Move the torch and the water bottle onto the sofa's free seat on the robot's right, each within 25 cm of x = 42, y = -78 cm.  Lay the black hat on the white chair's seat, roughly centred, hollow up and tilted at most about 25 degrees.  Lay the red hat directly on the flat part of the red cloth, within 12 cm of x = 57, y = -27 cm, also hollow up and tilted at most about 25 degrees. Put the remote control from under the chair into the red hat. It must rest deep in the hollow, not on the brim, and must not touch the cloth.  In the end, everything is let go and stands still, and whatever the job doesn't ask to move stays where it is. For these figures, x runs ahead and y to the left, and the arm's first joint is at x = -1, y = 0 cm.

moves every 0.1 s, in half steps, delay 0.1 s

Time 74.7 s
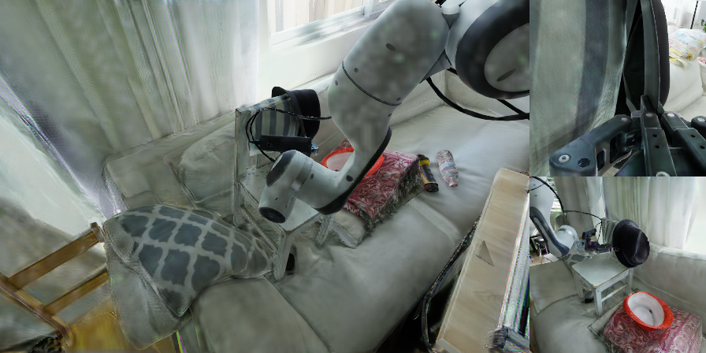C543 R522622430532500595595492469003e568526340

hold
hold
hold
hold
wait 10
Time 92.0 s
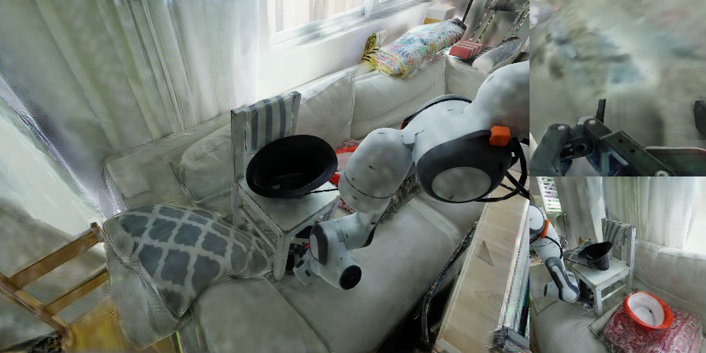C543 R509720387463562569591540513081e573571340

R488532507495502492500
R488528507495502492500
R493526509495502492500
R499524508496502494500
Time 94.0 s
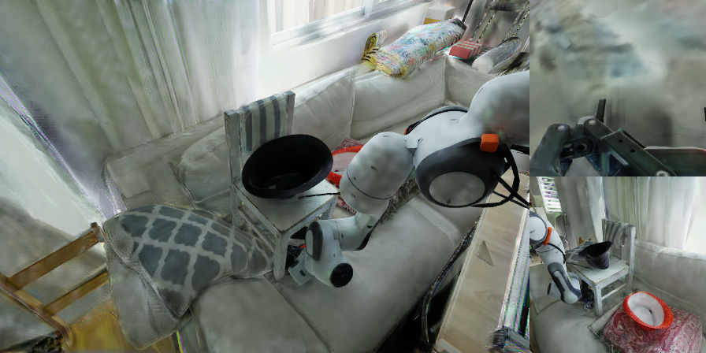C543 R507725388466566567593536512081e576577342

R496492502
R494492502
R490490505
R490490505
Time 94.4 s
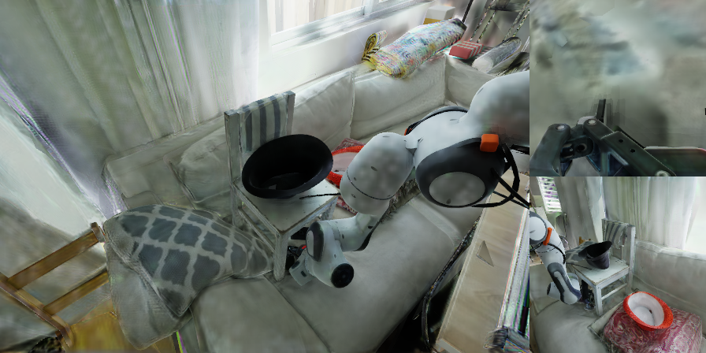C543 R508725388466566567593535512081e576577342

R490490505
R490490505
R492490503
R494492502
R496494502
hold
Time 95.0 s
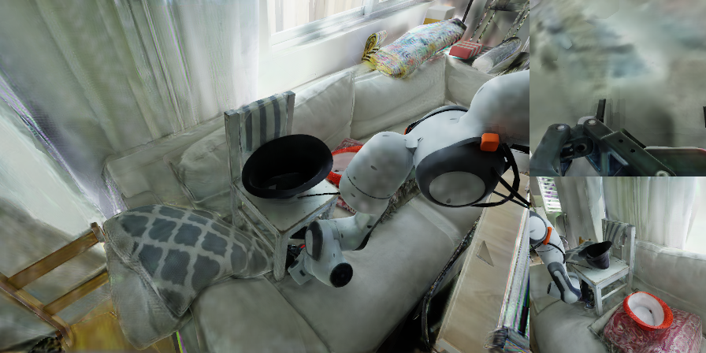C543 R506724388466566567593536512081e576576342

hold
hold
hold
R504500500500502500460
R502500498500502500460
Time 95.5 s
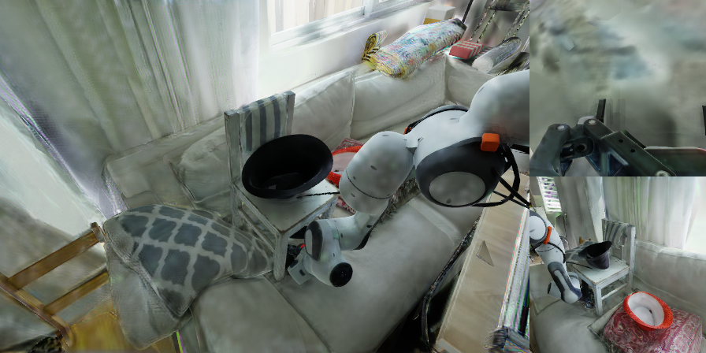C543 R506724388465566567592536513080e576576342

R502500498500502500460
R502500498500500500460
R502500500500500500460
R502500500500500500460
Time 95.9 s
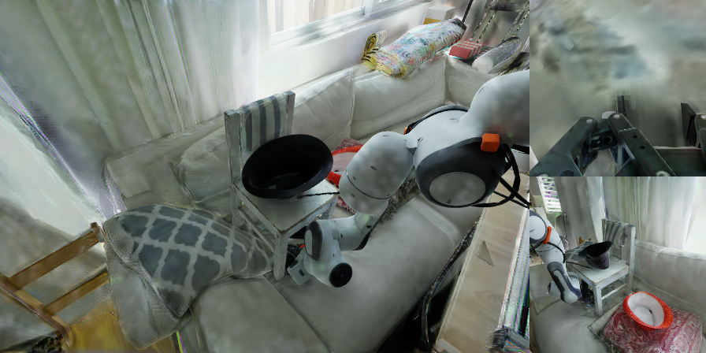C543 R506724388466566567592536512047e576576342

R502500500500500500460
R502500500500500500460
R502500500500500500460
hold
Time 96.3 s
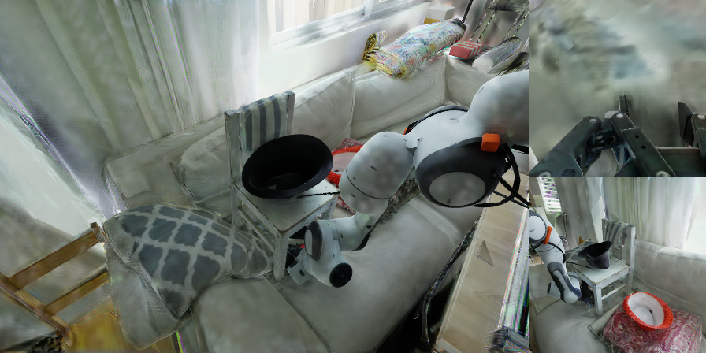C543 R506724388466566567593536512045e576576342

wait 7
R510492505506496502490
R521484509510492503490
R523478510514486505490
R519474509516484505490
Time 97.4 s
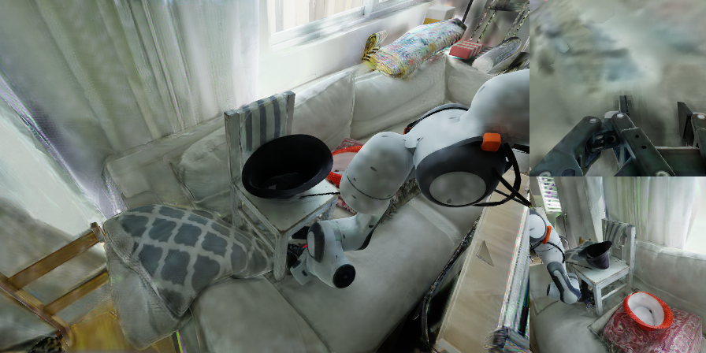C543 R509724389465564569592536514044e575575341

R511472507516482505490
R504474504516482503490
R500476502516482503490
R498478500518482503490
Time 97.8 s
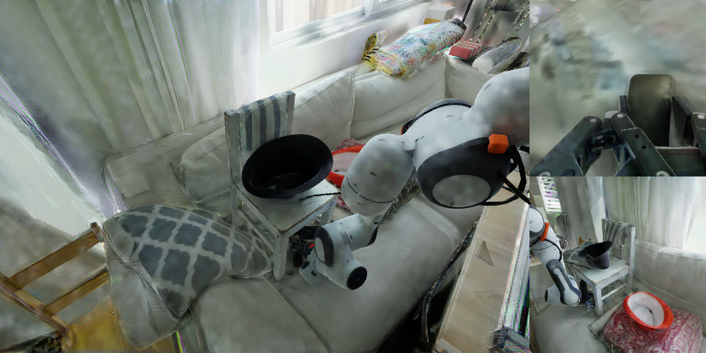C543 R512721391459557571590536523044e573573339

R496480498518482505490
R496482496518482505490
R496482494516482503490
R497480490516482503490e495494488
